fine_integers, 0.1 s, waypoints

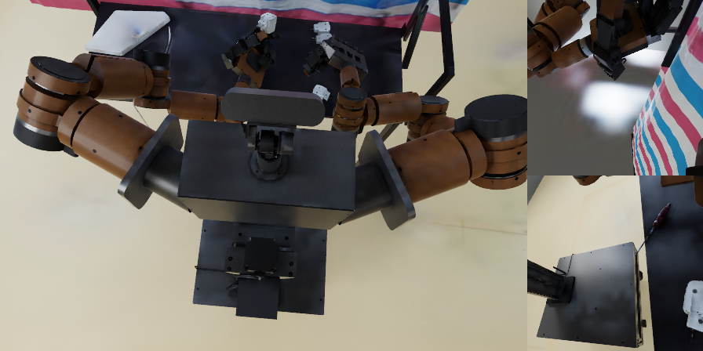R 401 -123 137, -27 61 -74, -55 54 64, 69, tips -95 -70 152, -116 -141 156, -93 -160 152, -37 -90 43, -19 -109 36. L 489 35 207, 13 -60 79, 68 -52 -51, 32, tips -95 76 147, -102 122 148, -66 124 145, -36 90 44, -19 110 34. Camera -296 -2 1281, 27 1 -96, 8 -100 1
40115,-12349,13680,9955,-27113,-11091,6871,-9466,-7002,15237,-11593,-14090,15591,-9254,-16034,15225,-3707,-9024,4304,-1885,-10910,3553,48887,3485,20672,1498,8143,-22343,3238,-9470,7603,14694,-10174,12174,14754,-6598,12390,14468,-3632,9025,4386,-1877,10950,3434

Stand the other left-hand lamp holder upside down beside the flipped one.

40298,-12133,14080,9506,-26972,-12033,6884,-9427,-7010,15226,-11600,-14098,15591,-9252,-16033,15226,-3708,-9025,4303,-1919,-10930,3486,48704,3270,20672,3094,8862,-21642,3069,-9646,7648,14666,-10220,12236,14774,-6643,12455,14486,-3665,9047,4330,-1892,10960,3408
